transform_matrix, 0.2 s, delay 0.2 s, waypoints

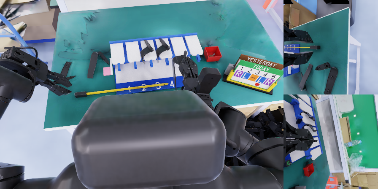R 460 -197 209, 98 -2 -20, -6 -98 -19, 3. L 458 291 75, 4 -49 -87, 100 7 0, 30. Camera 5 4 775, 50 -4 -87, -7 -100 0
right matrix: 0.192 -0.057 0.980 0.460 -0.193 -0.981 -0.020 -0.197 0.962 -0.185 -0.199 0.209; gripper: 0.003
left matrix: -0.063 0.997 0.040 0.458 0.867 0.075 -0.492 0.291 -0.494 0.003 -0.870 0.075; gripper: 0.030

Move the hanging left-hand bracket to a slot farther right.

right matrix: 0.192 -0.063 0.979 0.469 -0.195 -0.980 -0.025 -0.211 0.962 -0.186 -0.200 0.199; gripper: 0.000
left matrix: -0.057 0.997 0.048 0.458 0.867 0.074 -0.492 0.291 -0.494 0.014 -0.869 0.075; gripper: 0.031
